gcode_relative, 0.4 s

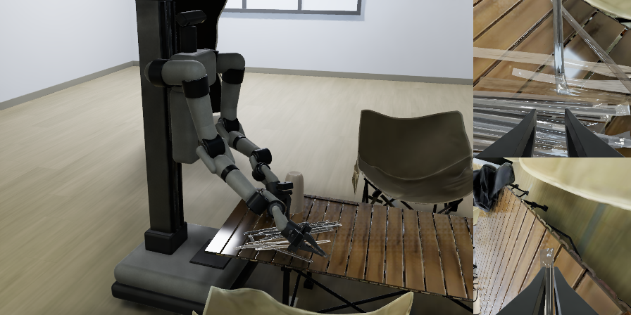R 617 -314 67, 88 -4 -48, -45 -43 -78, 7. L 446 -121 62, 49 -49 -72, -71 -70 0, 26. Base. Camera 865 -1675 875, -34 88 -34, 93 36 0

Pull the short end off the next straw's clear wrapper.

T1 G91 G1 X-0.3 Y0.2 Z-0.5 A0.1 B0.4 C0.2 S0.0
T2 G91 G1 X11.8 Y-27.8 Z0.1 A-0.8 B0.0 C-0.1 S26.3
